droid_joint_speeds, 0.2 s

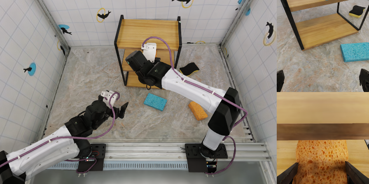R joints 53 102 94 -37 49 37, 381 -27 277, 88 -11 -46, -12 -99 2, 55. L joints -50 40 22 -10 -18 -9, 218 128 168, 78 -44 -44, -49 -87 0, 96. Camera -121 2 845, 49 4 -87, 0 -100 -4

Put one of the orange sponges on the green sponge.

[-0.02, 0.00, -0.09, 0.10, -0.01, -0.03, 0.85, 0.00, 0.00, 0.00, 0.00, 0.00, 0.00, 0.00]
